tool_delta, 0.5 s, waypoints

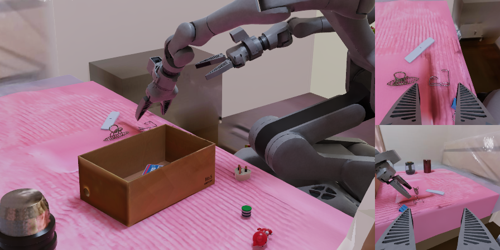R 58 671 2144, -90 37 -24, -27 -3 96, 119. L -128 757 1923, -31 82 48, 85 1 53, 90. Camera 833, 0 38 92, 100 0 0

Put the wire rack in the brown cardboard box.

L492503558498500501501
